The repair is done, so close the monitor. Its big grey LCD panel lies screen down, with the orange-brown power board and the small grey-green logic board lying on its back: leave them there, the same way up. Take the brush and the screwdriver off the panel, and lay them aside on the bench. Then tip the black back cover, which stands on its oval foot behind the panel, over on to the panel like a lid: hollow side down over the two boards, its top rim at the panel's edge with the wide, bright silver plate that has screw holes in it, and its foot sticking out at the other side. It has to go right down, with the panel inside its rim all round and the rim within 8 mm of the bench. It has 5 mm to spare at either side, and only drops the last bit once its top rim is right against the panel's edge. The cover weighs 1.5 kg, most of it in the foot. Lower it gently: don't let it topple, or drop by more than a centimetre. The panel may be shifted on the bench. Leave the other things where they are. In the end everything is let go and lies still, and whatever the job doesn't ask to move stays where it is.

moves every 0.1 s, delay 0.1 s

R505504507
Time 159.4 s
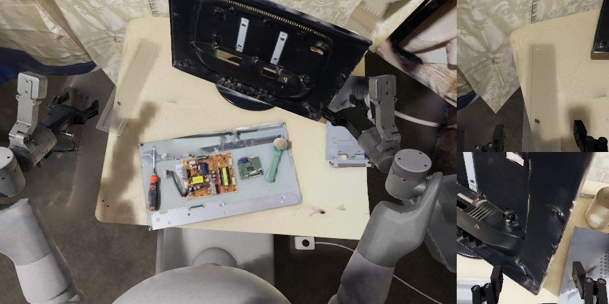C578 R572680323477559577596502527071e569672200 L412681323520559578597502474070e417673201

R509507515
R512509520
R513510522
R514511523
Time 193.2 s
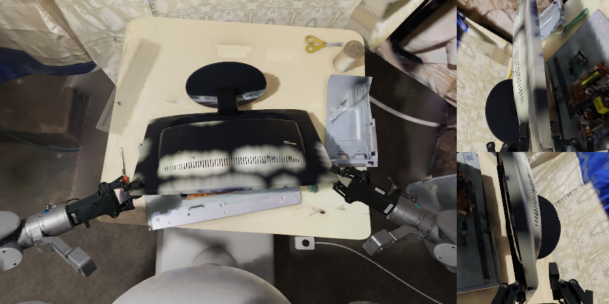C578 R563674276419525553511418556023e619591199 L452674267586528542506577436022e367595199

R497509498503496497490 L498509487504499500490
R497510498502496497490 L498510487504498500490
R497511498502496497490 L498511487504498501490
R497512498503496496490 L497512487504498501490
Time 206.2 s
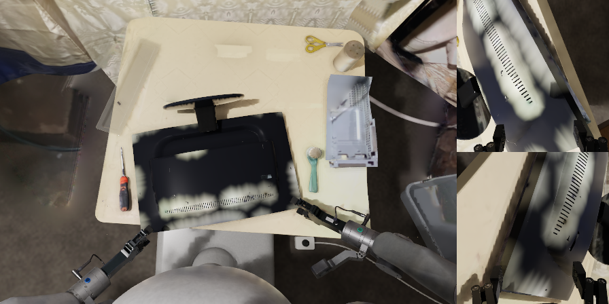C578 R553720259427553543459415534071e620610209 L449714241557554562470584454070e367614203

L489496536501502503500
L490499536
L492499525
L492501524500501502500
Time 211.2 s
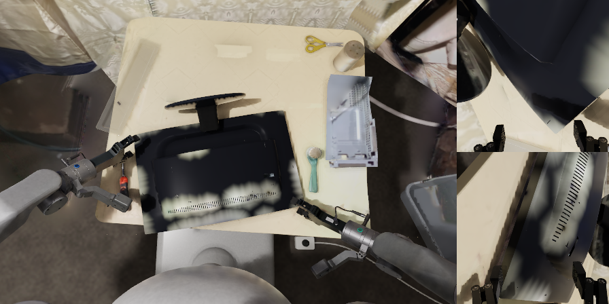C578 R553720259427553543459415534071e620610209 L434719301556561556457579457070e369623215

L498484481
R500499501 L501494477
L504497471502498500500
L505500464502498499500
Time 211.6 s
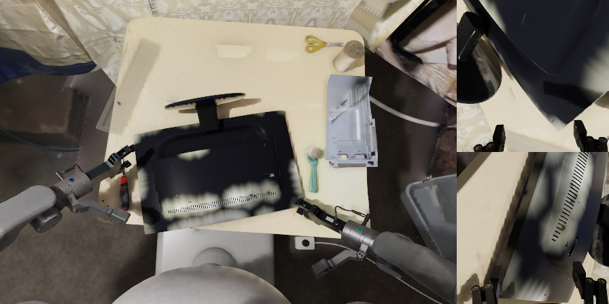C578 R553720259427553543459415534071e620610209 L436713292555559558458580458070e367616210

L501502477
L501502479500499500500
R501500501 L504499473502498500500
L506501464501498499500
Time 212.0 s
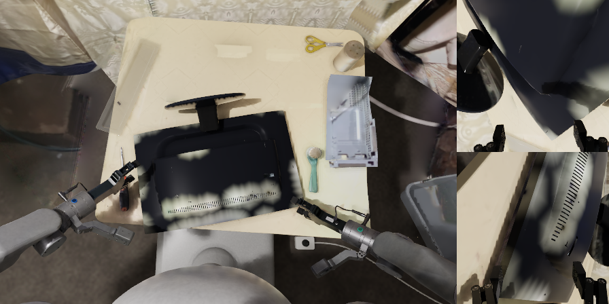C578 R553720259427553543459415534071e620610209 L439712281556557561461582459070e366613207

L502501477
L501502478500499500500
L503499473502498500500
L506501464501498499500
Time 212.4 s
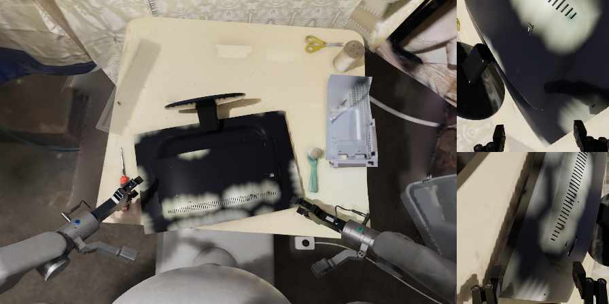C578 R553720260427553543459415534071e620610209 L442712270556554563463584460070e366611205

L502502477
L502502477500499500500
L504500472502499500500
L507501464501499499500
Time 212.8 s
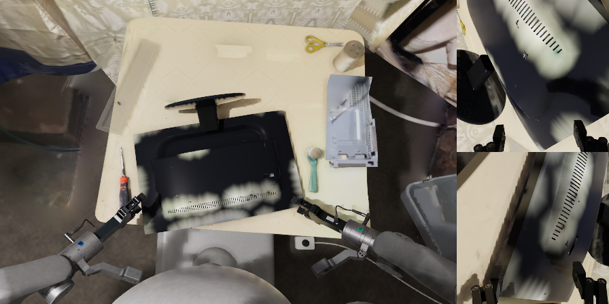C578 R553720260427553543459415534071e620610209 L444711261556552564465585461070e366610205

L503502478
L503502477501499500500
L505500472502499500500
L507503464500499499500
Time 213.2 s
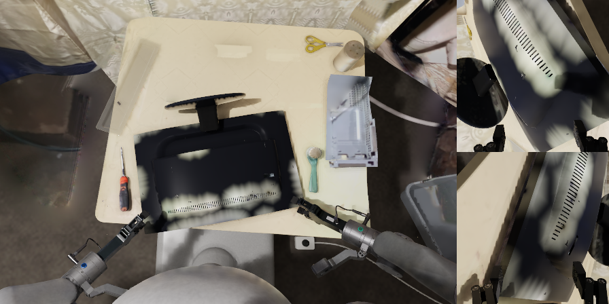C578 R553720260427553543459415534071e620610209 L448711248557549566468587463070e367613204

R500500501 L506511475501499499500
L505520485
L503516493
L501513499
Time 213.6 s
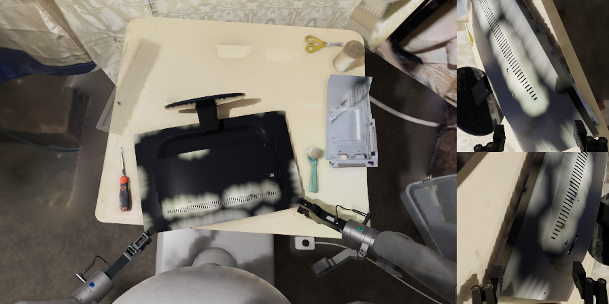C578 R553720260427553543459415534071e620610209 L452714240557547567470588464070e368619203

L499514503
L498514505
L497508504
R500500501 L496504505
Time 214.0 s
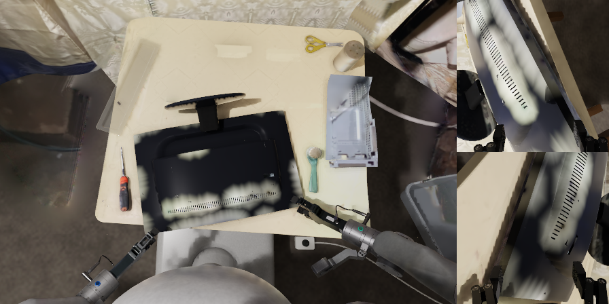C578 R553720260427553543459415534071e620610209 L453719239557547567470588464070e369624203

R500501502 L495504507
R500503503 L495506507
R499504502 L495506505
R499504502 L495506504
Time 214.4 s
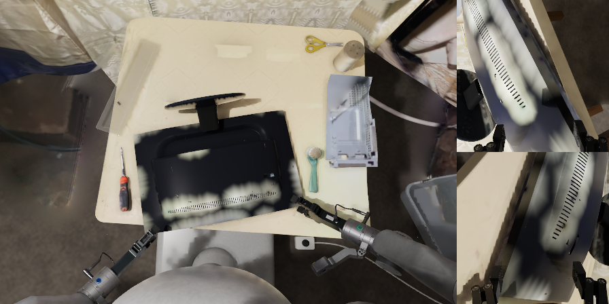C578 R553721260427553543459415534071e620610210 L453720241557547567470588464070e369625204

R500504503 L495506505
R500504503 L496506505
R500504503 L496506504
R499502502 L495504504
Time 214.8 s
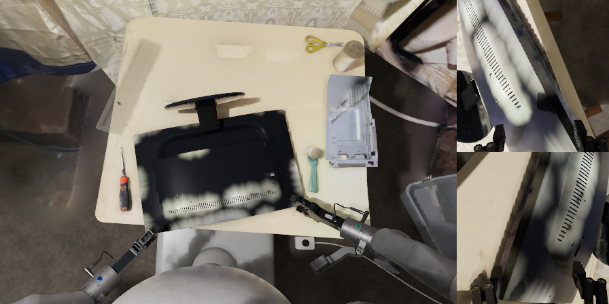C578 R553723261427553542459416534071e619612210 L453722241557547567470588463070e369626204

L495503504
L495502504
L495502504
L495501504
L495501504
L496501503
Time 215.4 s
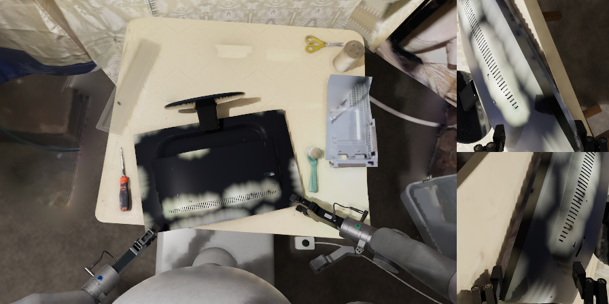C578 R553723261427553543459416534071e619613211 L453723242557547567470588463070e370627204

L497501502
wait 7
R501500499
R501501498 L500500501
R501501497 L500500502
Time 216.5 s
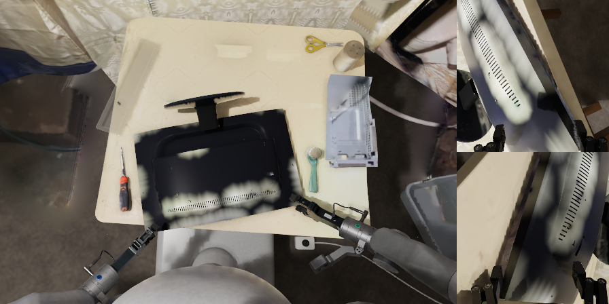C578 R553723261427553543459415534071e619613211 L452723242557548567469588464070e370627204

R501502496 L500500502
R501502496 L500501502
R501502496
R501501497 L502500501
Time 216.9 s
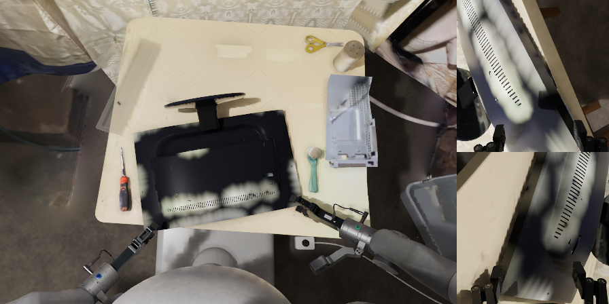C578 R553723261427552543459415534071e619613211 L451724243556548567469588464070e370627204

R501501497 L502499500
R501502497 L503499499
R501502497 L503500497
R501502497 L503499496
R501501498 L503499495
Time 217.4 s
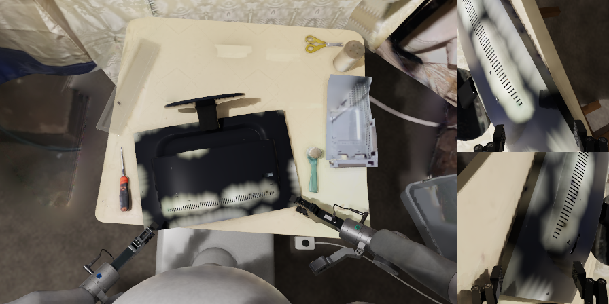C578 R553723261427552543459415534071e619613211 L451724243556548568468588464070e370627204

L503499495
L503500495
L504500495
L504500495
L503500495
L503500495
L503500496
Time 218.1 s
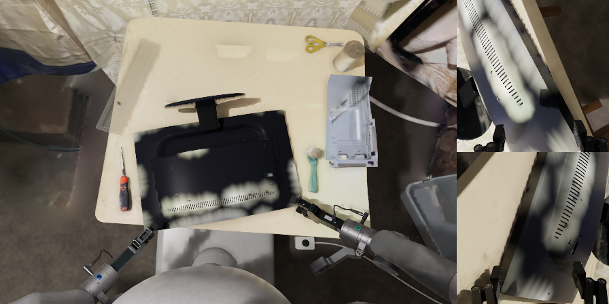C578 R553723260427553543459415534071e619613211 L451724242556548568469588464070e370627204

L502500498
hold
hold
hold
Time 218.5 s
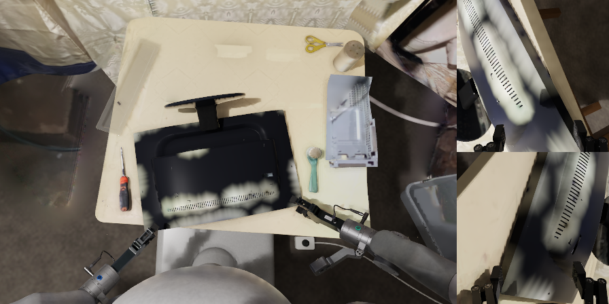C578 R553723260427553543459415534071e619612210 L452724242556548568469588464070e370627204

R504494494 L499494492
R509488488 L497488485
R512476487 L492476483
R512466489 L489466486
R510468494 L490470489
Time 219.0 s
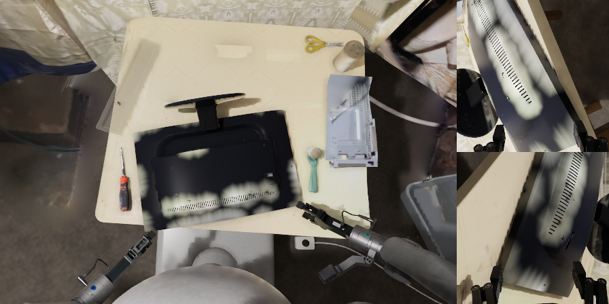C578 R557718256427553542459416534071e620607208 L451718237557547567469588464070e368623203

R507474498 L492478492
R502486500 L495489496
R500495502 L497497499
R497498502
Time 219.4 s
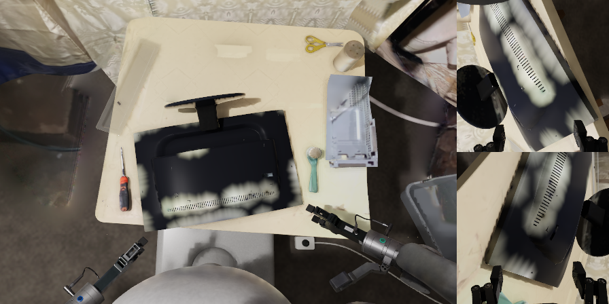C578 R561709254427554543459416535071e620597203 L448709234557548567469588464070e366613202

R497498502
R498498502
R498498502
R498498501
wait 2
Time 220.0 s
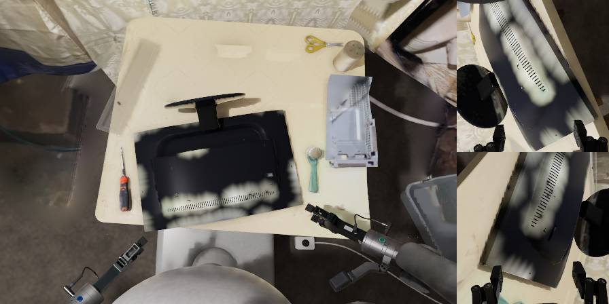C578 R560708254427553543459415534071e620597203 L448709234557548567469588464070e366613202

hold
hold
hold
hold
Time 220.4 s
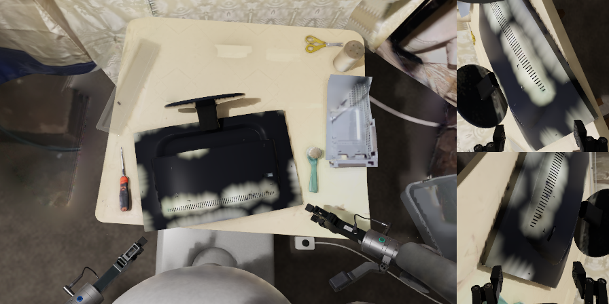C578 R560708254427553543459415534071e620597203 L448709234557548567469588464070e366613202

hold
hold
hold
hold
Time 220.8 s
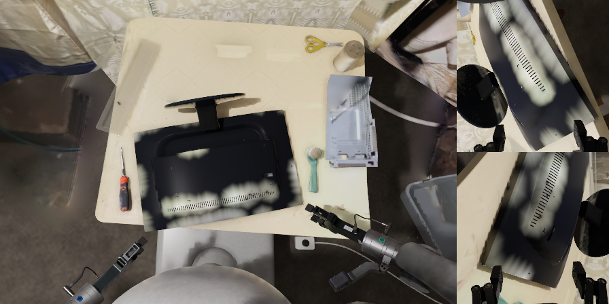C578 R560708254427553543459415534071e620597203 L448709234557548567469588464070e366613202

hold
hold
hold
hold
